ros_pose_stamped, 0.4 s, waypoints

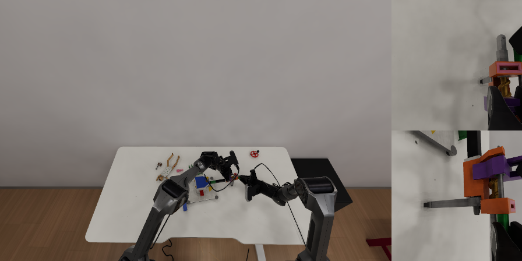R 400 -160 124, 65 59 -49, 55 8 83, 10. L 421 -95 149, 10 -54 -84, -98 -19 1, 18. Camera -49 76 1019, 67 2 -75, 1 -100 -2
right_pose: {position: {x: 0.3996, y: -0.1598, z: 0.1244}, orientation: {x: 0.468, y: 0.724, z: 0.490, w: 0.130}}
right_gripper: {position: 0.0096}
left_pose: {position: {x: 0.4213, y: -0.0948, z: 0.1493}, orientation: {x: 0.741, y: -0.607, z: 0.219, w: 0.185}}
left_gripper: {position: 0.0176}

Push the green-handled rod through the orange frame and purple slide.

right_gripper: {position: 0.0000}
left_pose: {position: {x: 0.4212, y: -0.0949, z: 0.1493}, orientation: {x: 0.741, y: -0.607, z: 0.220, w: 0.186}}
left_gripper: {position: 0.0000}
